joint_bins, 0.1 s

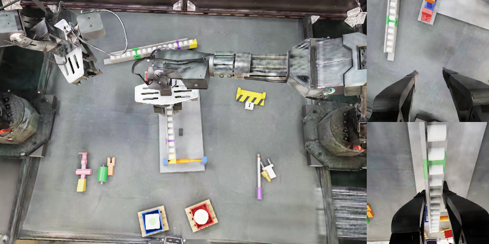R joints -6 32 -19 5 80 77, 31 27 92, -9 -2 -100, 10 -100 2, 21. L joints 24 -29 45 2 51 -4, 119 214 173, 17 -37 -91, -90 -43 1, 35. Camera -209 -11 784, 29 0 -96, 3 -100 1

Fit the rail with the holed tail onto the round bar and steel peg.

128 127 131 127 125 129 0 128 128 128 128 128 128 125
